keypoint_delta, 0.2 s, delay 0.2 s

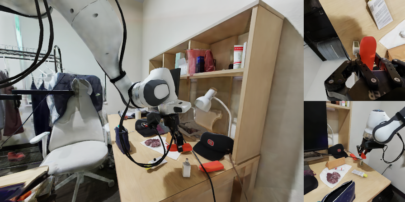R 126 268 456, 29 96 3, -9 0 100, 39. Camera 394, 0 14 99, 100 -3 0

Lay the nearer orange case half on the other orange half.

R561498534490502543494502466
